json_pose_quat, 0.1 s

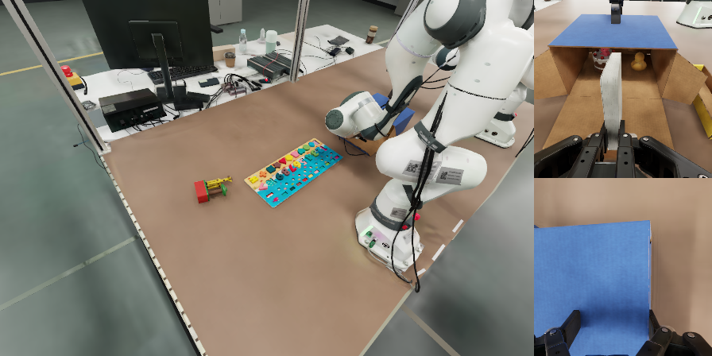R 366 -85 117, -1 23 -97, 4 -97 -23, 80. L 337 207 78, 4 -82 -57, -100 -7 3, 14. Camera -58 1153 752, 48 -46 -75, -63 -77 8
{"right": {"position": [0.366, -0.085, 0.117], "rotation": [0.114, -0.993, -0.020, 0.003], "gripper": 0.080}, "left": {"position": [0.337, 0.207, 0.078], "rotation": [0.327, 0.650, -0.600, 0.332], "gripper": 0.014}}

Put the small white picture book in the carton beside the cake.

{"right": {"position": [0.365, -0.086, 0.112], "rotation": [0.113, -0.993, -0.020, 0.005]}, "left": {"position": [0.335, 0.198, 0.068], "rotation": [0.323, 0.642, -0.606, 0.342], "gripper": 0.000}}
